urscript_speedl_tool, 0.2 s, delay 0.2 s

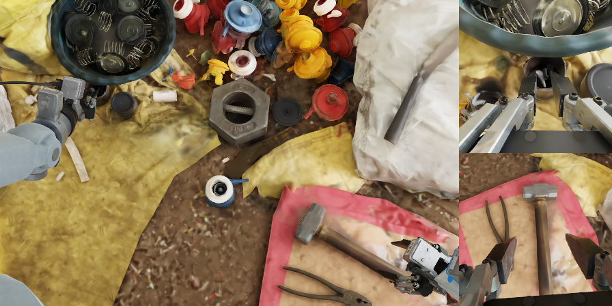R 307 1037 75, -45 85 27, 51 0 86, 59. L -324 1166 472, 16 72 68, 97 1 -24, 17. Camera 1222, 0 96 27, 100 0 0

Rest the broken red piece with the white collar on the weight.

speedl(in_tool([0.000, 0.000, 0.000, 0.00, 0.00, 0.00]), a=5) # right
rq_move(105) # right
speedl(in_tool([0.031, 0.002, -0.141, 0.00, 0.00, 0.00]), a=5) # left
rq_move(203) # left
